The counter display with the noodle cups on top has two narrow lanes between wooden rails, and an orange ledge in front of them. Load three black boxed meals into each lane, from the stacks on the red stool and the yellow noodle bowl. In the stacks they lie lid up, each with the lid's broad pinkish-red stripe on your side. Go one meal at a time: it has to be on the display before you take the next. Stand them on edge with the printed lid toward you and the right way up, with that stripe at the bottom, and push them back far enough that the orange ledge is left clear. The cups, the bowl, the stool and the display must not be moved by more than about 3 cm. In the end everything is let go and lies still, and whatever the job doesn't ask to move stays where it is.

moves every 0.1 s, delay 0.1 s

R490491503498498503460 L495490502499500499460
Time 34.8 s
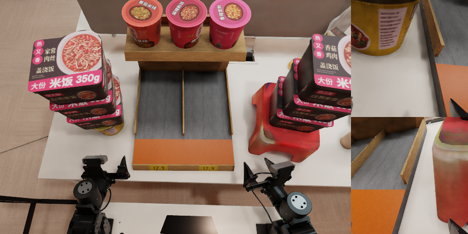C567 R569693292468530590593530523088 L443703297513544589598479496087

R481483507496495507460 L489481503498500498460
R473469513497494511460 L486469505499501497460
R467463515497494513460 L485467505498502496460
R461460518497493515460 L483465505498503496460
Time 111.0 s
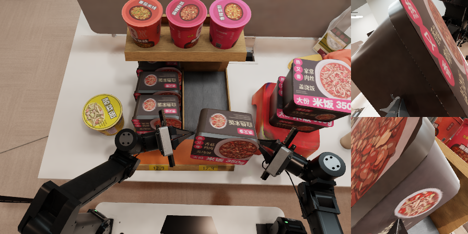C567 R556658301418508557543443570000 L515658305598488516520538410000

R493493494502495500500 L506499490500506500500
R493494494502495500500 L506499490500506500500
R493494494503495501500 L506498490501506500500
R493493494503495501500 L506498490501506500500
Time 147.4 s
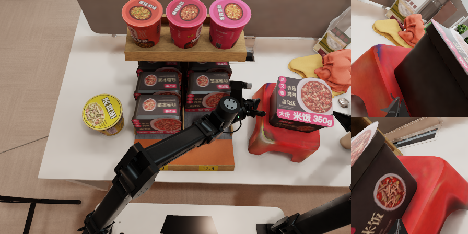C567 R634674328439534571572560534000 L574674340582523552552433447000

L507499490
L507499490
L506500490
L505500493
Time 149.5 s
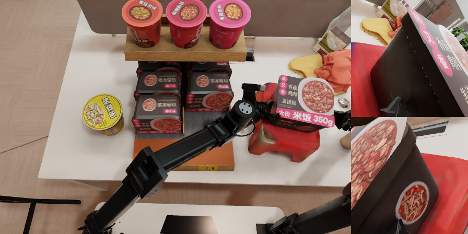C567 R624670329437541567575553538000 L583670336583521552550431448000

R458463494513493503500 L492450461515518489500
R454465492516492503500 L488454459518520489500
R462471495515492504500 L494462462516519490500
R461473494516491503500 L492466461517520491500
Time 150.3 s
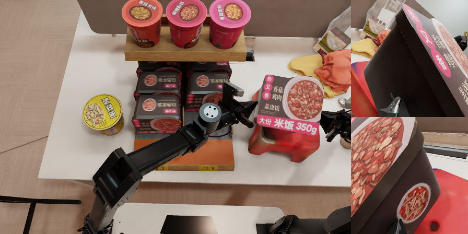C567 R605658322437534570577530556000 L565659330590502543536444426000

R453478485521486498500 L479474459523519492500
R453477483522485498500 L478473459524518491500
R455479481521484498500 L478475458524518492500
R456482480520484497500 L478479459525517493500
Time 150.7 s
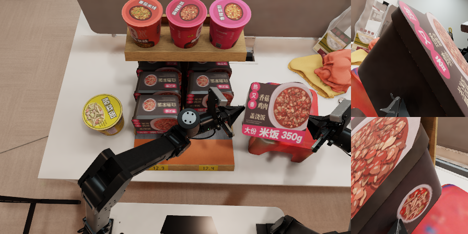C567 R594655318434528570574509567000 L553658324594491533526458413000

R457484479521483497500 L477481460525516494500
R458485478521482497500 L477483460524515495500
R459487477521482497500 L477485460524514496500
R460489475521482496500 L477488462524513497500
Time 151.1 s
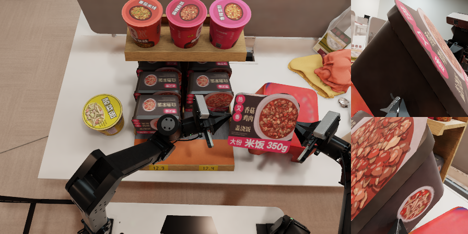C567 R582653312429521567566486574000 L542656317596482519515479404000

R461490475520481495500 L478491463524511498500
R462492474520481495500 L478494465523510499500
R463497474520481495500 L479498468523507500500
R463498475521482495500 L479500471523505500500
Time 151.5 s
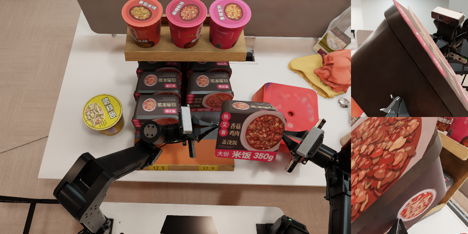C567 R572654306424516562554463575000 L531656308598479506507502400000

R465501477521483494500 L480504475523502501500
R468503480520485493500 L483506478521501502500
R477501485514489495500 L491503483516501502500
R481503489512491496500 L495503487514500502500
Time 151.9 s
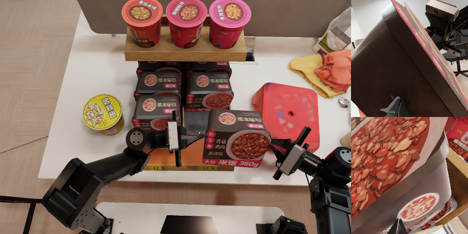C567 R563657300419511557542442570000 L522660302598482502507525403000

R481505492512492496500 L495506489512498502500
R482505492511493496500 L496508491511498503500
R484501492510493496500 L498505492510498502500
R485500493509493497500 L499503493508498502500
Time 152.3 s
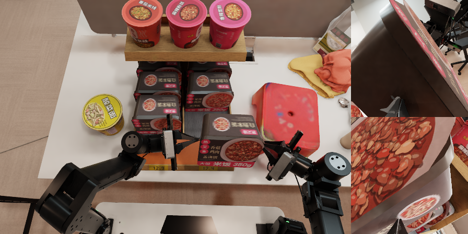C567 R560660300419510558537433564000 L519663301599485505510537407000

R486501493508493497500 L500503494507498501500
R487501493508493497500 L501502495507498501500
R487501493507493497500 L500502496507498501500
R486501493507493498500 L500502496507499501500
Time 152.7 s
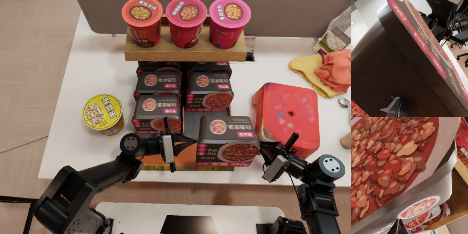C567 R559663300420510559535427559000 L517666300599488508513543410000

R488498493506493499500 L502499496505500500500
R489495492504493500500 L503496495504501500500
R490494492503492500500 L504495494503502499500
R490495492503492500500 L504496494502502499500
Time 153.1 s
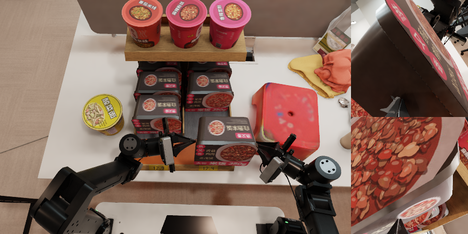C567 R558664301421510560533424556000 L516667301599489511514546412000

R490495492502492501500 L504496494502502499500
R490495492502492501500 L504495494502502499500
R490494492502492501500 L504496494502502499500
R490494492502492501500 L504496494502502499500
R490494492502492501500 L504495494502502499500
R490494492502492501500 L504495494502503499500
R490494492502492501500 L504496494502503499500
R490494492503492501500 L504495493502503499500
R490494492502492501500 L504495493503503499500
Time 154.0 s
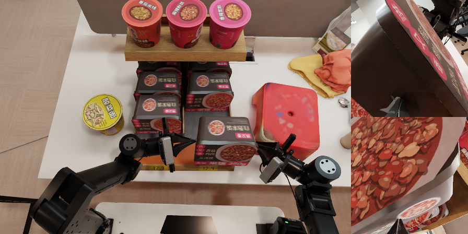C567 R558664301421510560533424556000 L516667301599490511514546412000

R487500493505493499500 L502501494505500501500
R484506494507494497500 L500506495507497502500
R481513494510495495500 L499513496509493504500
R479516494512495494500 L498515497510490506500
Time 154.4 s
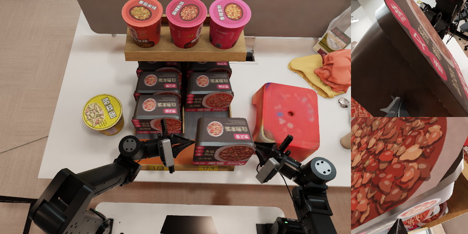C567 R557668301423511563532422553000 L515670301598492515517549415000

R479519495512495494500 L500518497510490506500
R479519496513495494500 L502521496509491506500
R480515496512494495500 L504522495508494505500
R481509496512493496500 L506519494508497504500
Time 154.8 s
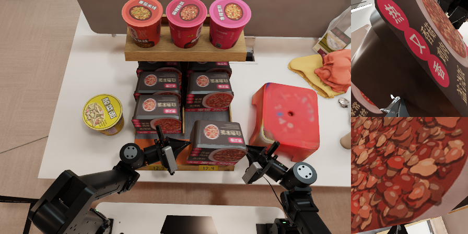C567 R554681303429515569527416547000 L512679303594499533527558423000

R482504495511491498500 L507516492506501502500
R483502493510490499500 L508514489504504501500
R484499492509490501500 L508511488503506501500
R486497492507491501500 L508510487502506500500
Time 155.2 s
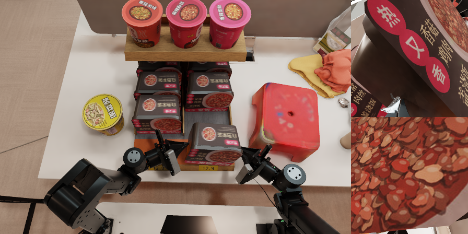C567 R554690304432517571524413543000 L511687305591503541530562428000

R490499493503493501500 L506512488499506501500
R494502495500496500500 L504512489497505502500
R499500497501497500500 L500505491498504501500
R504499499501499500500 L497503493499503501500
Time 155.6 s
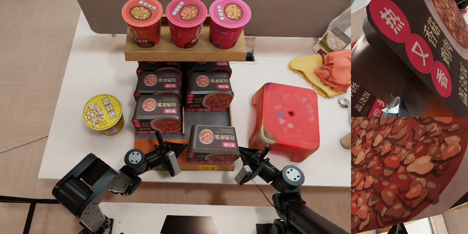C567 R554691304431516571523412541000 L511692305591506541529562427000

R504499500 L497503494
R507499502 L494503497
R509499503 L492503498
R510499503 L491502499
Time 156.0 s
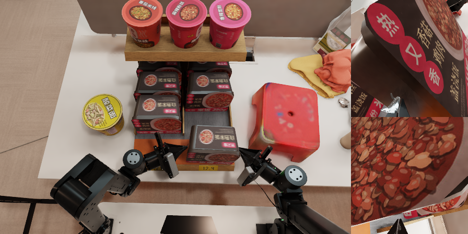C567 R555691303430515569522412542000 L510692303592506539527561426000

R509499503 L491503499
R509499503 L491503498
R509499503 L492502498
R506499503 L495500499
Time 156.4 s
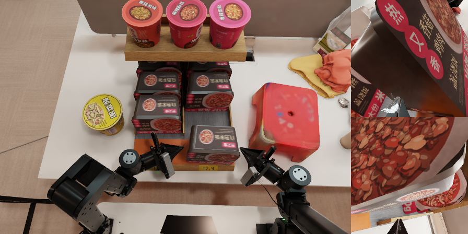C567 R558691303430515569522412542000 L507692303592507538527561425000

R503499503 L498500499
R502499504 L499501499
R503499504 L499502499
R503498504 L499502499
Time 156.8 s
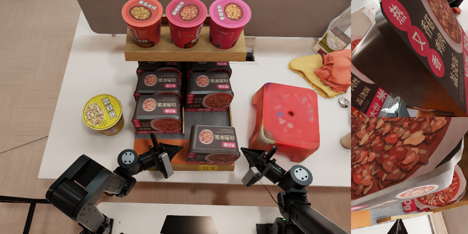C567 R558691303429515569522412542000 L506692303592506538527561426000

R502498503 L499502499
R502499502 L499502499
R501499502
hold
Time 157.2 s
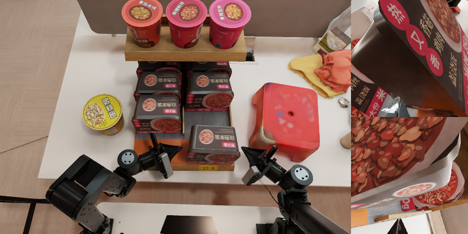C567 R559690304430515570522412541000 L506692303592506538527561425000

hold
hold
hold
R509494492500500500540 L497501495497496501540
R518487484501500500540 L494501491493492501540
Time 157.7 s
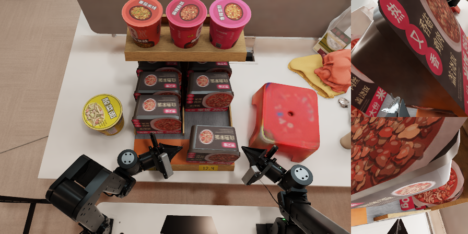C567 R560690304431514571523411540005 L506692303592507539527561425005

R520484479498500503540 L493502490490489501533
R520484479495500506540 L492505491488487501514
R516486483494500507540 L493505494490489501500
R513484486490502511527 L494507493488487501500
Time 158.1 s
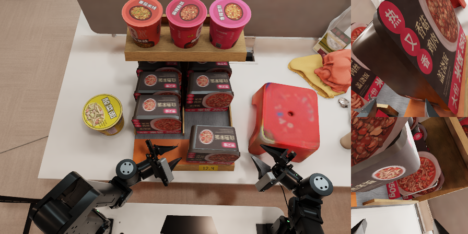C567 R568681298433511574527411537068 L503692298587512549535555424042

R514480488487504515511 L495508489486484500500
R510481491485505517500 L496509488485482500500
R505486492483505517500 L497510491484481500500
R503487493483505517500 L499509492484480500500
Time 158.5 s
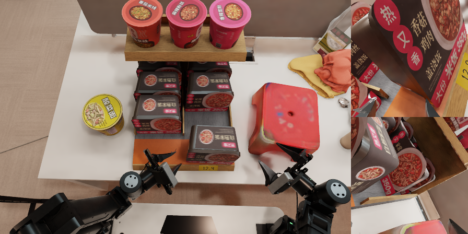C567 R574674295437509577541420543087 L503693293578519559546545424043

R504487492483506516500 L501509491485480500500
R503488491485506515500 L505507492486480500500
R502489491487505514500 L507505492486479499500
R501492492489504512500 L509504493487478499500
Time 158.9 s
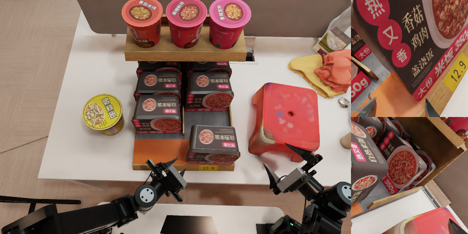C567 R576667292443513581559439552087 L506695288562532571564531430043

R500493493491503510500 L510505493488478499500
R499497495494501507500 L513504494489478499500
R498499497497499504500 L516503495490478498500
R498500498 L518505497491477498500
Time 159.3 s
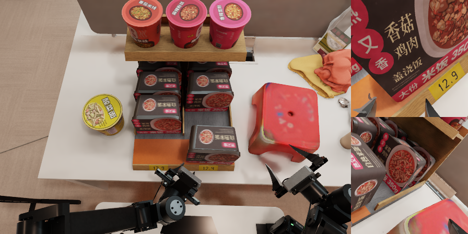C567 R577665291445515582567449554087 L512696285547541578578522442043

R498500499 L519506498491477499500
R498500499 L520507500493477498500
R498500499 L520507502495477498500
R498500499 L518507504500477497500
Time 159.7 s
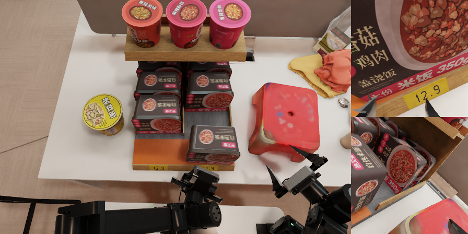C567 R577665291445515582567450554087 L524698284524550583593513465043

L516505506504477496500
L510503506509481496500
L505500507511484497500
L501497508511489498500
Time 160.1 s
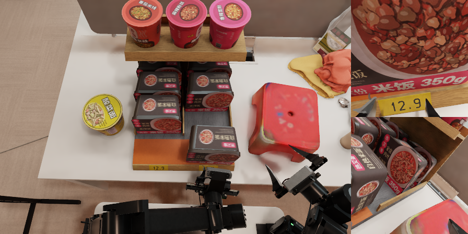C567 R576665290444514582567450555087 L532702286505547588599509489043

L498495510510492499500
L497493517507495500500
L496492522506497501500
L496492527505498501500
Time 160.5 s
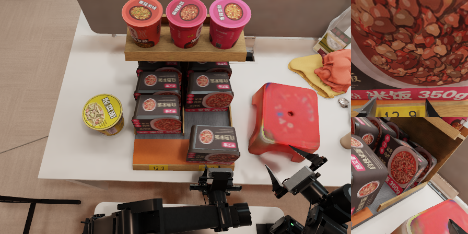C567 R576665290444514582567451555087 L533703289499541591600506498043

L497490526504499501500
L497490531503499501500
L497491536503499501500
L498492538
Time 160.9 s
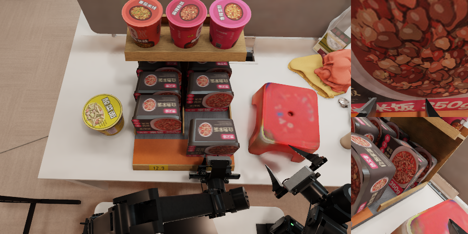C567 R576665290444514582567451555087 L533702299499539592600506499043

L498493536
L499494531
L499496520
L499497516
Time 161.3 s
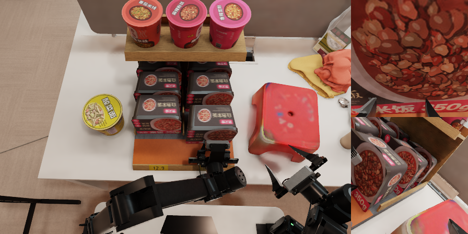C567 R576665290444514582567451555087 L533701312499538592600506499043

L499497515
L498497516
L498496514
L498496512
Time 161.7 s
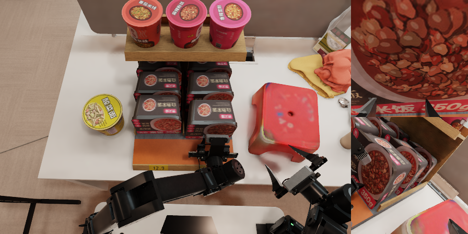C567 R576665290444514582567451555087 L533701316499539592600506498043

L498496511
L498497510
L498497510
L498497510
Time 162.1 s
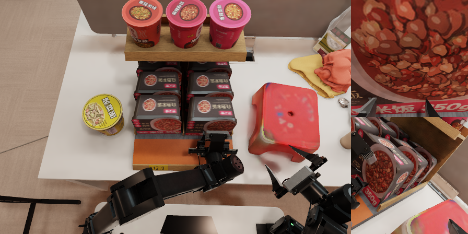C567 R576665290444514582567451555087 L533701319499538592600506498043

L498497507
L498497505
L498497504
L498497504
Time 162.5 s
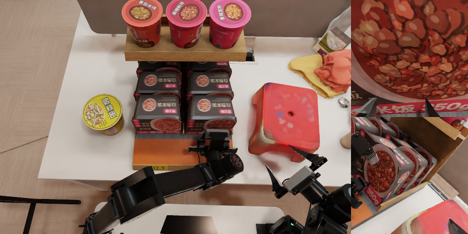C567 R576665290444514582567451555087 L533701321499538592600507498043

L498497504
L498497504
L497497503
L497497503
L497497503
L497498502
L498498502
L498498502
L498498502
L498498502
